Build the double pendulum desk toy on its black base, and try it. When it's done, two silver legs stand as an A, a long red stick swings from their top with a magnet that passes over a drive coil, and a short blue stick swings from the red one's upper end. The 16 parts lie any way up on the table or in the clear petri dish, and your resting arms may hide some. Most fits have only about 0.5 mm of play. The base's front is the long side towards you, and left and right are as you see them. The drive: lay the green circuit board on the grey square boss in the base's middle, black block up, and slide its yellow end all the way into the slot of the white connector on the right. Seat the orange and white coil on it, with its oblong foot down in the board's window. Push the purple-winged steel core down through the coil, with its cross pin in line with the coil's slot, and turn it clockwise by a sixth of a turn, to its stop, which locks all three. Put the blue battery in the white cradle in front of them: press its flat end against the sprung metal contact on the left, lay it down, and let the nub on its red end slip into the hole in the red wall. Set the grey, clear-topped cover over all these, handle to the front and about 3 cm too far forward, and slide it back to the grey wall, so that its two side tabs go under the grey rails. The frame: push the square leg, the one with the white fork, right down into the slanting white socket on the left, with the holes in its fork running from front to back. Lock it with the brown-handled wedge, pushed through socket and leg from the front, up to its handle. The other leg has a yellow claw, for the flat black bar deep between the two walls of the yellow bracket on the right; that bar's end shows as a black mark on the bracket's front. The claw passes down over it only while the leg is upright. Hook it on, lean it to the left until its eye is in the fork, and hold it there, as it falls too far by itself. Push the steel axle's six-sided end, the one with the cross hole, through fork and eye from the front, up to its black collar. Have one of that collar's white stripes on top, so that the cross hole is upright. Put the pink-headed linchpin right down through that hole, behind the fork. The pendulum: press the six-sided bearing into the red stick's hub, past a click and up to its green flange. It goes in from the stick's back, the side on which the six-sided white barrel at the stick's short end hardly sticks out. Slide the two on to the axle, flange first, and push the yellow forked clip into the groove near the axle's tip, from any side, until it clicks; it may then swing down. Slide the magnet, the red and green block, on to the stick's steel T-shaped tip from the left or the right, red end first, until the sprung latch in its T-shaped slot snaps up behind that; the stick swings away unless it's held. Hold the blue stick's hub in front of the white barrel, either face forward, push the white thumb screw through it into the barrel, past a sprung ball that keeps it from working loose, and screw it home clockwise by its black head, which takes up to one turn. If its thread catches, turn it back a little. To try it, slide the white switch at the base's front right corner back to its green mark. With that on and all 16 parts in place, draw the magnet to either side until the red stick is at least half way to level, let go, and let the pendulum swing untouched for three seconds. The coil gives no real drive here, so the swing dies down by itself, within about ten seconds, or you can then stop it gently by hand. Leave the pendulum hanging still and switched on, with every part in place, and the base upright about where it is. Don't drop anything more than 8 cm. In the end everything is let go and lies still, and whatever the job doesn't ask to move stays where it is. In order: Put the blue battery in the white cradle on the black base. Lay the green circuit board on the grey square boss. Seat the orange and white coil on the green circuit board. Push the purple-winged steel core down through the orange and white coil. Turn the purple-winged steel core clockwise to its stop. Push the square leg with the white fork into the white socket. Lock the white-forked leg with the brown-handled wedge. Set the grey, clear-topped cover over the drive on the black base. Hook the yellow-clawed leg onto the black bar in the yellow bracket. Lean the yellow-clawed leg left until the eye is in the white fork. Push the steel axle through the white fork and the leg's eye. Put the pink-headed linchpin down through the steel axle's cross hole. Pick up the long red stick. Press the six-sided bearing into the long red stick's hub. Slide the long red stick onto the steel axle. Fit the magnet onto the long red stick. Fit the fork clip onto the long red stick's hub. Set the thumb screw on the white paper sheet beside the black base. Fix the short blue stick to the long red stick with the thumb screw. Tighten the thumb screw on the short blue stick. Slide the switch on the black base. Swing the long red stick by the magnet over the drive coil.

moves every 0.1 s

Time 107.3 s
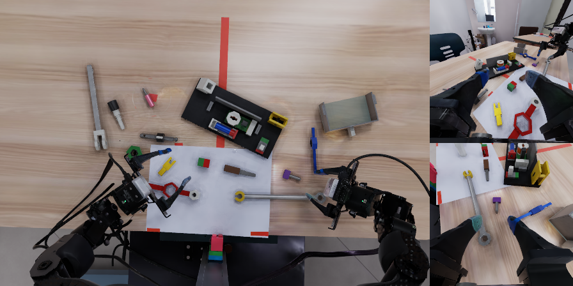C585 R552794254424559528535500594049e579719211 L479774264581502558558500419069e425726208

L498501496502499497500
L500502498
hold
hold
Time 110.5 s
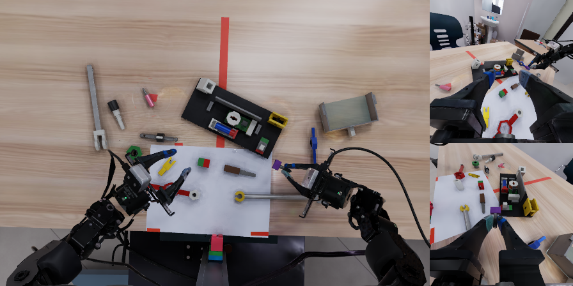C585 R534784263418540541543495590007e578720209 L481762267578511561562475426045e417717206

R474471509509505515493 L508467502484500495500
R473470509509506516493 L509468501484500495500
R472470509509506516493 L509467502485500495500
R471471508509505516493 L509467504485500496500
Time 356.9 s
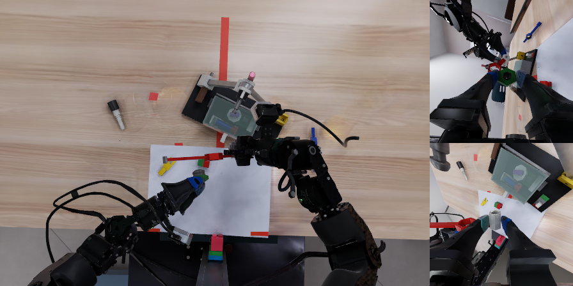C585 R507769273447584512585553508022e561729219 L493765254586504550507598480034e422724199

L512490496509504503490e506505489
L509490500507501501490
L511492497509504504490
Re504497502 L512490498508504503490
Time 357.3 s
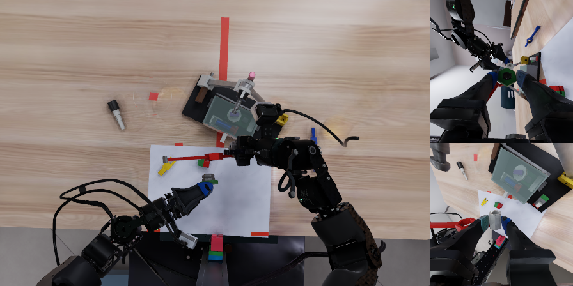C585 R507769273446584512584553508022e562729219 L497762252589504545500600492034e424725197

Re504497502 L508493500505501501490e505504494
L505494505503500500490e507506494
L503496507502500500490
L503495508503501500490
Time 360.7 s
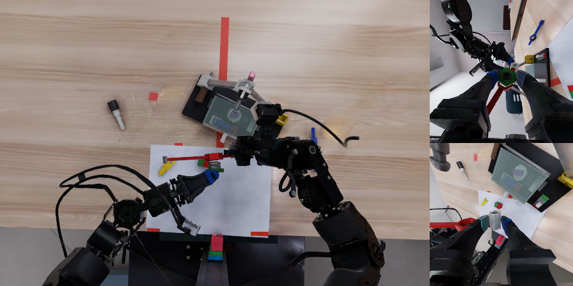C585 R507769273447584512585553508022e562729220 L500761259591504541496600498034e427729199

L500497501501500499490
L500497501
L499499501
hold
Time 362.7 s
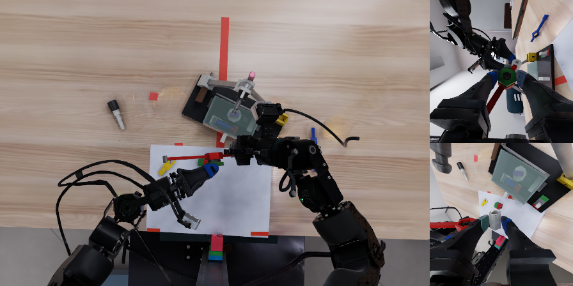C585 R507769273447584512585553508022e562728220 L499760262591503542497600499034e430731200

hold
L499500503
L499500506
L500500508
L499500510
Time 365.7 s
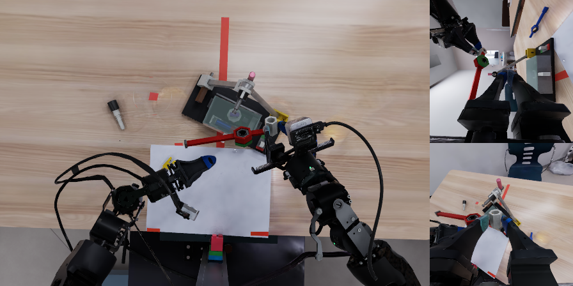C585 R525740284460556573592519535024e577722204 L498761267590505543496600498000e432732201

R500500500500500500490 L500500500500500500500
R500500500500500500490 L500500500
R504489508509502500490
R509492508507504499490
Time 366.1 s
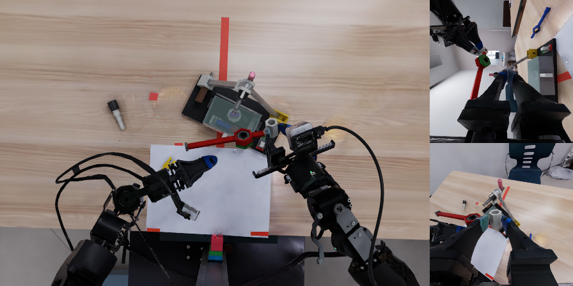C585 R524741282459556572591519537024e578722202 L499761267591504542496600498000e432732201

R505496506503503500490
R505495506504502500490
R505494507504502500490
R506495507504503499490
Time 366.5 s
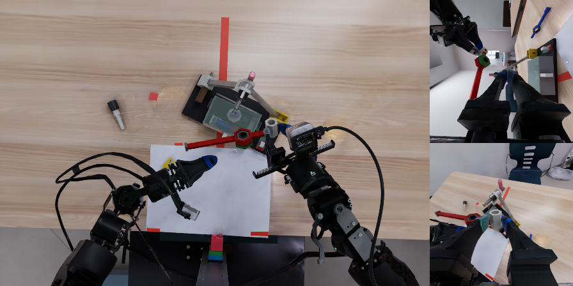C585 R525740283459555573591519537024e578722202 L499761267590504542496600498000e432732201

R505496505503502499490
R502498503
R502498502
hold
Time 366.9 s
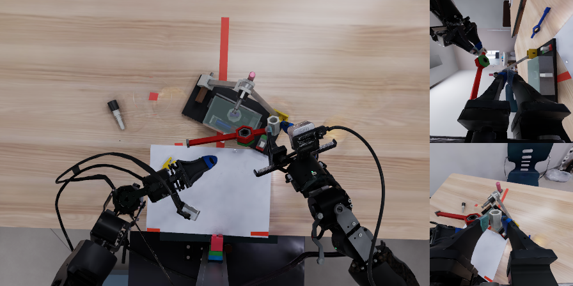C585 R525740284460553575592518536024e578722202 L499761267590504542496600498000e431732200

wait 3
L498490490495498499540
L496479480490496498540
L494471475487496498530
L494467477485495498511
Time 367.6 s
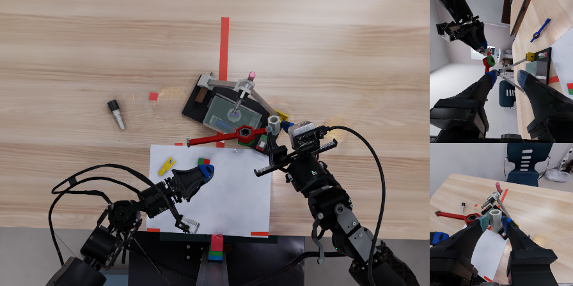C585 R525739284460553575592518536024e578721202 L497753260587510548499598481039e426726194

L495469486484495498500
L497473494484496497500
L496478503485495498500
L496481507484495499500
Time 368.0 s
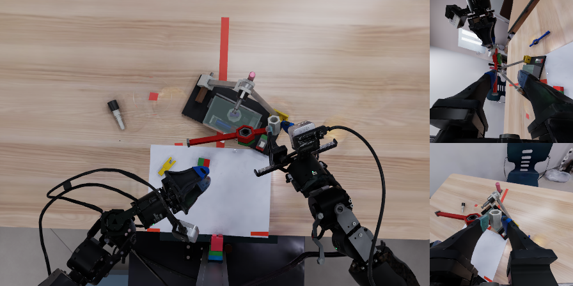C585 R525739284460553575592518536024e578721202 L495744259584519551505590457041e420720191

L496486516486495499500
L497490521489496499500
L498493523492496499500
L499495515496498499500
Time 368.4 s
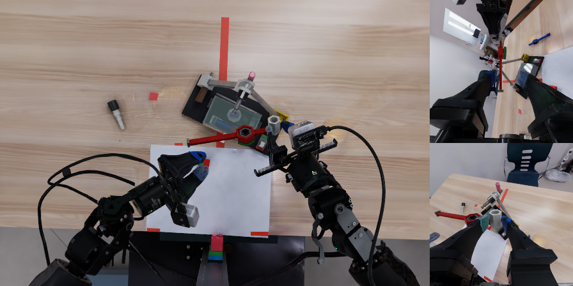C585 R525739284460553575592518536024e578721202 L494741265581527552508582444041e421722194

L502498512498498499500
L504500511498498499500
L505500510
L505500508498500499500
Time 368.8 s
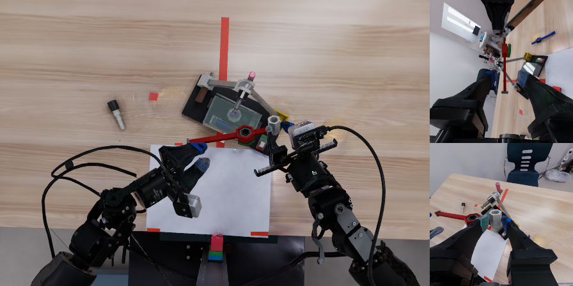C585 R525739284460553575592518536024e578721202 L494741269580528553510581442041e423724197

L504501508
L504500508498499499500
L504501507e500500511
L505500506e498498511
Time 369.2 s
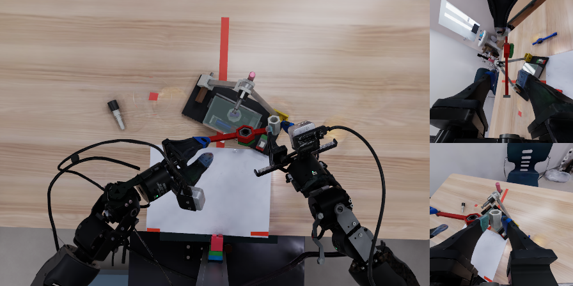C585 R525739284460553575592518536024e578721202 L496741272580529553512579439041e424726200

L502501503
hold
hold
hold
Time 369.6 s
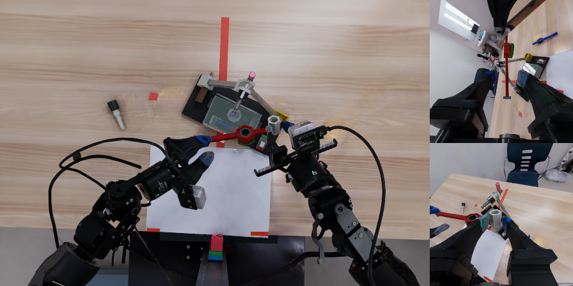C585 R525739284460553575592518536024e578721202 L496741272580529553511579439041e424726202

L506502505499500500475
L510505509498499500475
L513504508499500499486
L511503506
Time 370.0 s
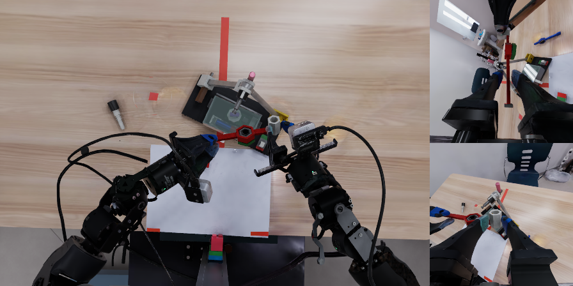C585 R525739284460553575592518536024e578721202 L499742275579530553512578439017e426728204

L507502503
L506501503e499499508
L507502503e499499509
L506502504
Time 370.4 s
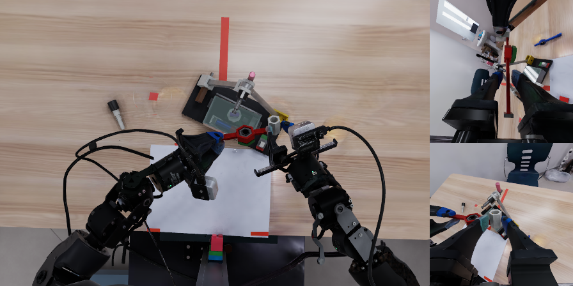C585 R525739284460553575592518536024e578721202 L502743276580530552512578438017e427728207

L506503504
L507502504
L506500503
L503500502500499500483
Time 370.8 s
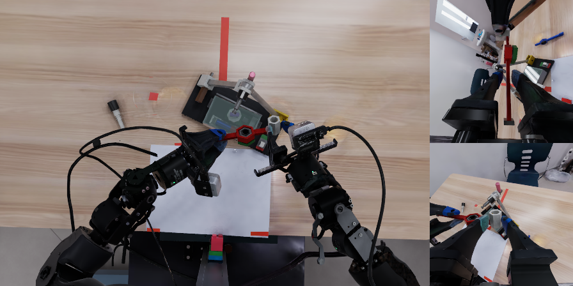C585 R525739284460553575592518536024e578721202 L503744278579530553512578438011e428729209

L502499500500500500483
L503499500500500499494e498498503
L502499500500500499494
L501499499500501499494
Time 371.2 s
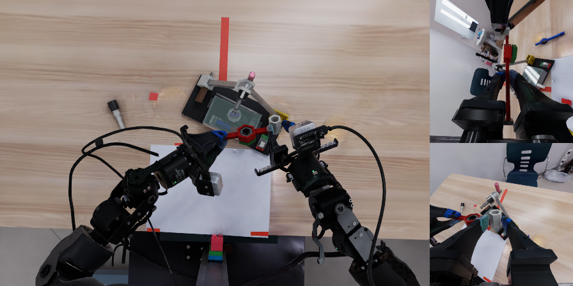C585 R526739284461553575592517536024e578721202 L503745278579530553512578438006e428729209

hold
hold
hold
hold
hold
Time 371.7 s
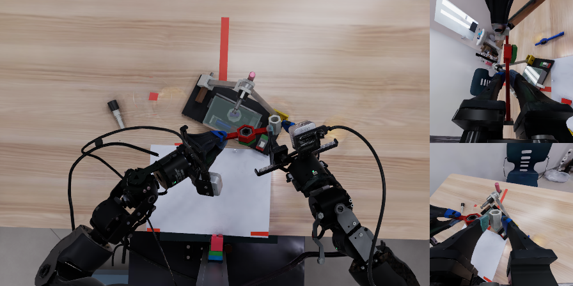C585 R526739284461553575592517536024e578721202 L503745278579530553512578438006e428728209

hold
R500500500500500500514
R500500500500500500513
R500500500500500500510
hold
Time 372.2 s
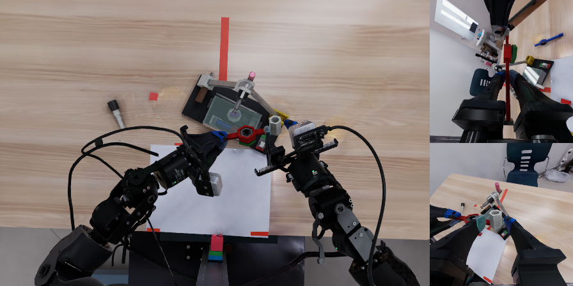C585 R526739284461553575592517536035e578721202 L503745278580530552512577438006e428728209

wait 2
R500500500501503498500
R500500499503506496500
R498499498503506496500
R498499498503505496500
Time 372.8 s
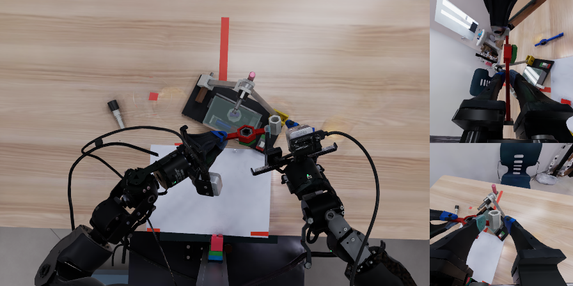C585 R526739284470552580595510529035e577723202 L503745278580530553512577438006e428728209

R499499498503506496500
R499499498503506496500
R498500497503506496500
R498499498503506496500e484514495
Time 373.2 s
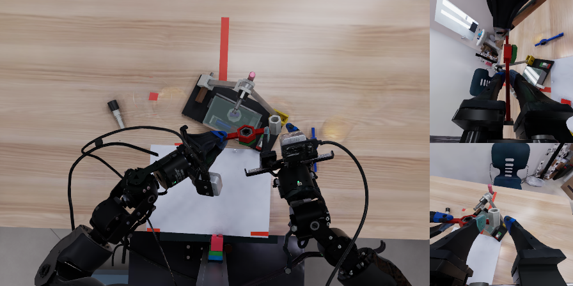C585 R527739283481549585598502521035e575725202 L503745278579530553512577438006e428728209

R498498499503506496500e480517494
R499500497502506497500
R500502498501503498500
R498502498e495503497
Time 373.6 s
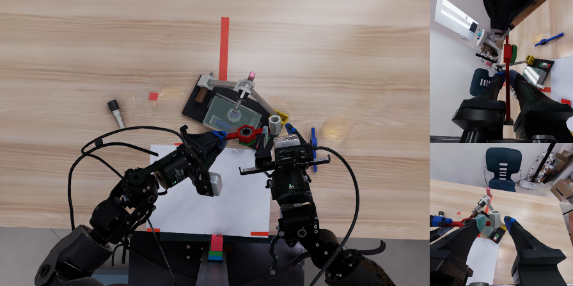C585 R526738283488547588599497515035e570729201 L503745278579530553512577438006e428728209

Re496503497
hold
hold
hold
R501503502
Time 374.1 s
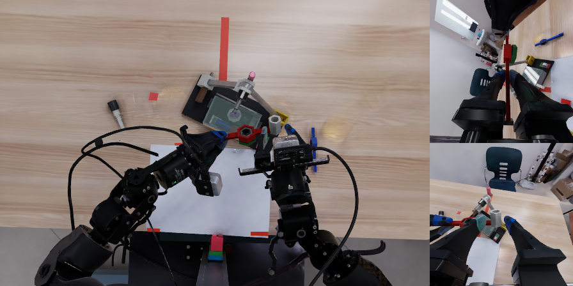C585 R526738283488547587599497515035e569729200 L503745278579530553512577438006e428728209

R500504505
R500504507499500501500e487508498
R500503507e485509497
R502503504499501500464
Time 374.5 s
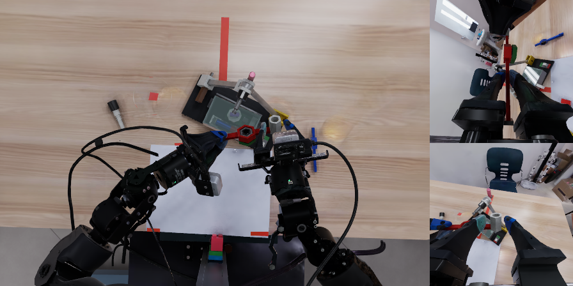C585 R526739285487547587599498516028e565732200 L503745278579530553512577438006e428728209

R501503501499500500464
R500501500500500500479
R500501500500500500478
R500502500500500500478
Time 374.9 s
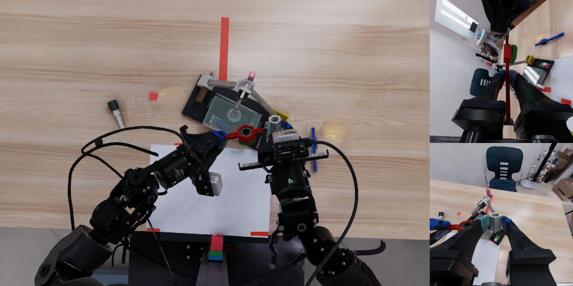C585 R526739285487547587599498516022e565732200 L503745278579530553512577438006e428728209

hold
hold
hold
hold
L501499500500500500520
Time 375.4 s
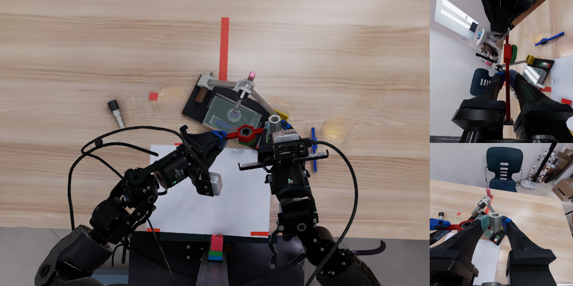C585 R526739285487547587599498516022e565732200 L503745278579530553512578438008e428728209

L501499500500500500520
L500500500500500500514
R500497500 L499502500
R500496501
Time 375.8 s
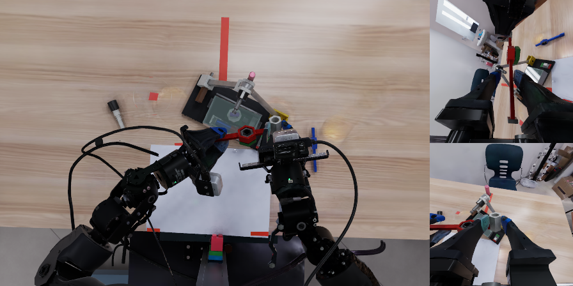C585 R526740285488549587599498515022e565732199 L503744278580530553512578438024e428728209

R499497501
hold
L489497493
L478493486
L470491482498498501500
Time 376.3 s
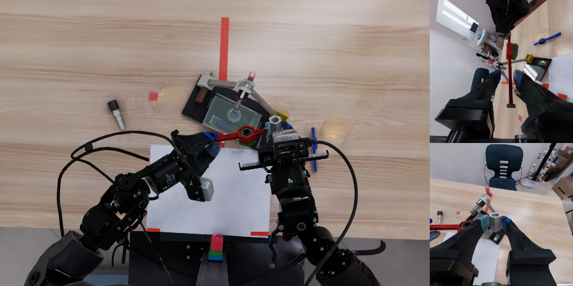C585 R526740285488548587599498515022e565732199 L498742275579530553513577438024e423724206

Re492504496 L469491481496496502500
Re490505495 L475492485497497502500
L479496490493493503533
L480500494488488503533
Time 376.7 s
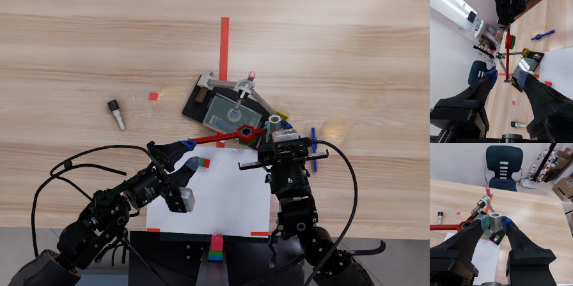C585 R526740285487548587599498515022e563733199 L488740270573537557518571432046e416716199

L481501494487487504520
L481501494487487504500
R502508499496498499490 L484503494487488504500
R503515498492495498490e500500499 L486505495487488504500
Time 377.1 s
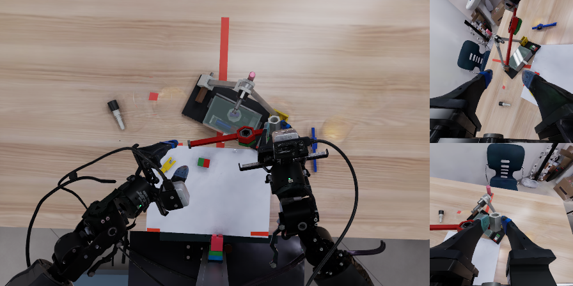C585 R526741285485551585598498518022e563733199 L481741268560552562530557423057e414713196

R504521497489492497490e504498502 L489507497487487504500
R506524497488491496490 L492508498487487504500
R508526496487491496490 L496508499488487503500
R510522498487491496490 L498509499488487502500
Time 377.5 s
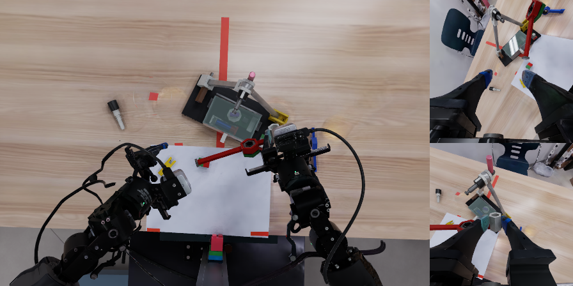C585 R527752282477567571595499532022e566731200 L476745266543567560542543420057e416716198

R512520496487490497490 L499511499488487502500
R513518495488490498490 L500511500488487502500
R515516494488489499490 L501513500487487502500
R516514493488488499490 L501514501487487502500
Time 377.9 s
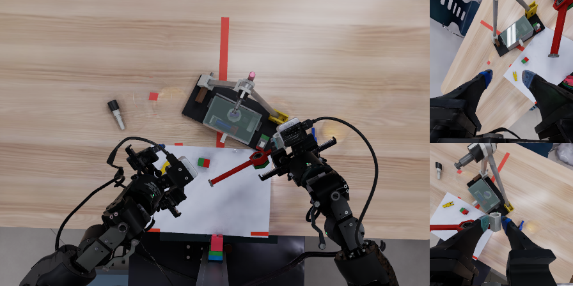C585 R531760278467579552588505548022e571728202 L475751266529579553557531424057e422724204

R520509493490489500490 L502515501486487502500
R520507492491488501490 L502515501486487502500
R519504494493489501490 L503516501487487502500e513506523
R517501495494491502490 L504517501487487503500e510502525
